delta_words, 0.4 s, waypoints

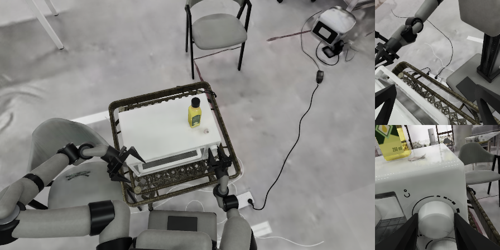R 126 1051 349, -26 -2 97, 95 19 26, 39. L -193 897 212, 76 50 -41, -59 29 -75, 89. Camera 1296, 0 91 41, 100 0 0

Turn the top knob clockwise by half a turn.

R left 3 down 1 near 1 tipnear 13 ccw 1 tipleft 46 close 11 L left 2 down 5 near 13 tipnear 9 ccw 9 tipright 7 close 45
